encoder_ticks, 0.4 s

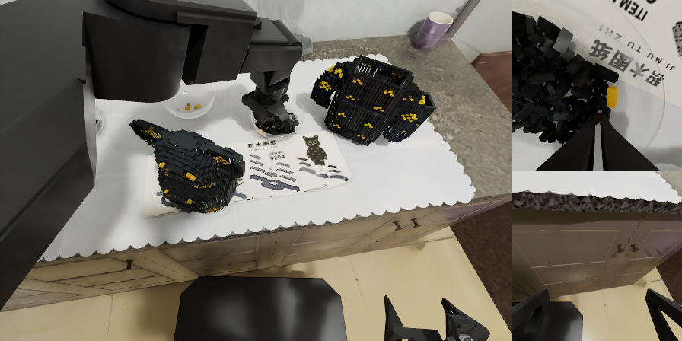R joints 60 7 -8 -119 -2 -3 2, 219 -285 -1, 85 -12 -52, -3 -98 17, 99. L joints 78 6 -113 40 -5 -70 7, 647 15 29, 5 11 -99, -62 78 6, 5. Torso joints 95. Base. Camera 218 26 502, 50 0 -87, 2 -100 1
2729,2128,1960,694,2025,2011,2067,99,2939,2121,765,2498,1988,1248,2131,5,95,0,0,2048

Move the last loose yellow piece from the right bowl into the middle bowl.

2729,2128,1960,694,2025,2011,2067,99,2967,2028,905,2557,2190,1196,1846,1,95,0,0,2048
